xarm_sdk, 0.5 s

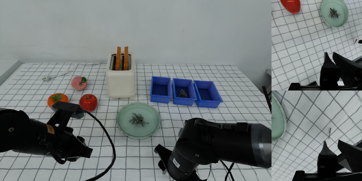R 157 -79 54, 2 1 -100, -75 -66 -2, 37. L 204 176 126, 27 -27 -92, -35 -92 17, 20. Camera 18 37 513, 74 -2 -67, -2 -100 2
right.set_servo_cartesian([156.9, -79.4, 54.3, -178.6, -0.4, -48.3])
right.set_gripper_position(319)
left.set_servo_cartesian([204.5, 176.4, 125.8, 169.5, -20.1, -16.9])
left.set_gripper_position(169)

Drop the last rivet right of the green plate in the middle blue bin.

right.set_servo_cartesian([151.8, -82.6, 47.3, -180.7, -0.2, -48.4])
right.set_gripper_position(327)
left.set_servo_cartesian([204.3, 176.2, 125.8, 169.5, -20.1, -17.0])
left.set_gripper_position(170)
